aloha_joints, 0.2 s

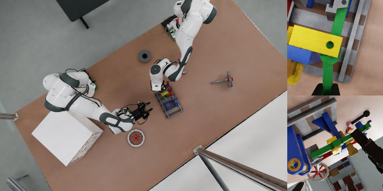R joints -19 17 41 -134 90 127 63, 445 -142 193, -1 93 -37, -87 17 46, 51. L joints -32 27 -29 -113 35 136 -90, 357 7 120, 21 2 -98, 13 -99 1, 12. Camera 547 -258 1466, -16 9 -98, 56 83 -1
[-0.563, 0.463, -0.502, -1.965, 0.607, 2.374, -1.572, 0.13, -0.330, 0.300, 0.716, -2.347, 1.566, 2.225, 1.105, 0.57]

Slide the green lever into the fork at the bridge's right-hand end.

[-0.563, 0.461, -0.505, -1.967, 0.606, 2.372, -1.573, 0.34, -0.330, 0.300, 0.716, -2.347, 1.566, 2.225, 1.105, 0.57]
